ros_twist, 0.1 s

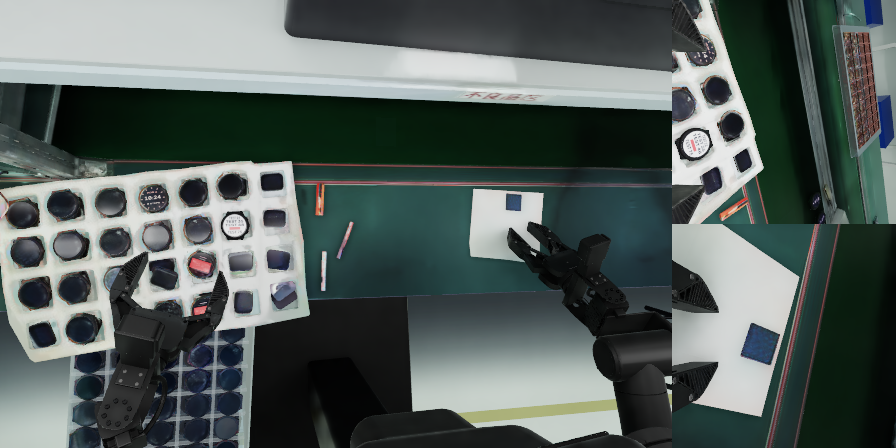R 302 -373 17, 61 18 -77, 27 -96 -1, 47. L 265 328 207, 78 -22 -59, -28 -96 -1, 108. Camera 303 212 895, 2 -17 -99, -1 -99 17

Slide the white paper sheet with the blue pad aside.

right_twist: {linear: {x: -0.008, y: -0.172, z: -0.001}, angular: {x: 0.00, y: 0.00, z: 0.00}}
right_gripper: {position: 0.046}
left_twist: {linear: {x: 0.000, y: 0.000, z: 0.000}, angular: {x: 0.00, y: 0.00, z: 0.00}}
left_gripper: {position: 0.108}
